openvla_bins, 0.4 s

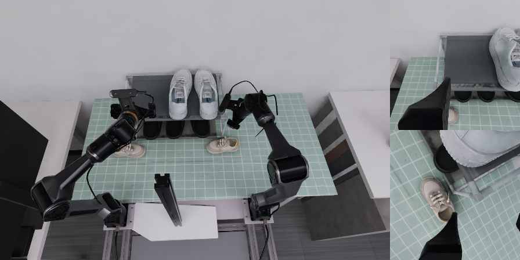R 171 -59 985, -16 18 97, 45 -86 23, 83. L -213 -89 822, -4 -42 91, 100 -3 3, 99. Camera 1040, 1 -50 -87

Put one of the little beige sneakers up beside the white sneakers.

133 153 148 112 113 96 225 128 128 128 128 128 128 254
